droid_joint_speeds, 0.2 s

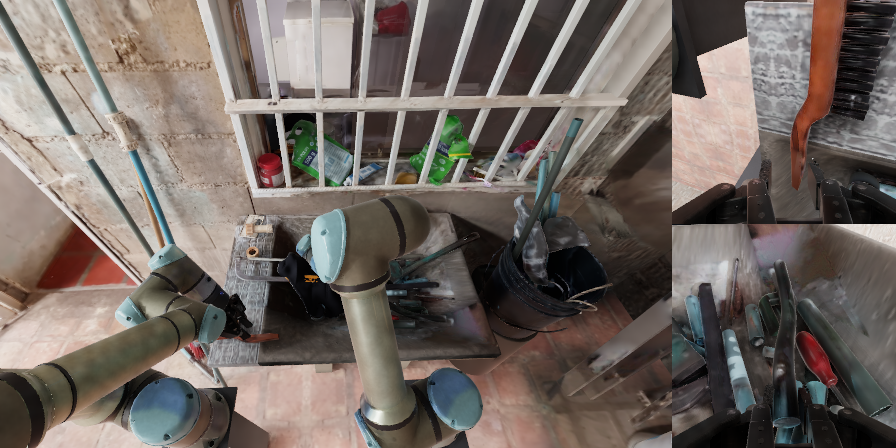R joints 109 -51 112 -114 -125 -36, 384 -184 217, -29 -70 -66, -93 38 0, 24. L joints 70 -104 151 -131 -125 68, 216 199 361, -27 -50 -82, 95 0 -31, 35. Camera -116 -37 1223, 64 -3 -77, -4 -100 1

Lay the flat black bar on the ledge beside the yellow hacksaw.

[0.04, -0.40, -0.09, 0.51, 0.03, 0.04, 1.00, -0.12, -0.39, -0.44, 0.73, 0.03, -0.14, 0.60]
